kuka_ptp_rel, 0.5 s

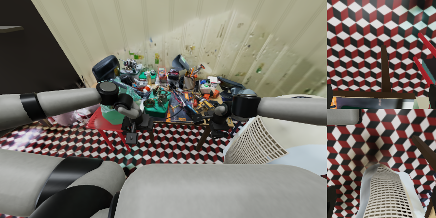R joints -54 72 -75 -140 -7 57 -56, 357 -179 183, 3 0 -100, 100 1 3, 90. L joints 45 118 67 -140 -1 -42 -68, 348 175 187, 2 1 -100, 2 100 1, 89. Torso joints 520. Base. Camera 68 58 631, 70 0 -72, 0 -100 0

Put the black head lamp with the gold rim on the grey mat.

R: GRIP(89.4)
SET_base({forward 24.7, left 4.3, turn_left -0.36})
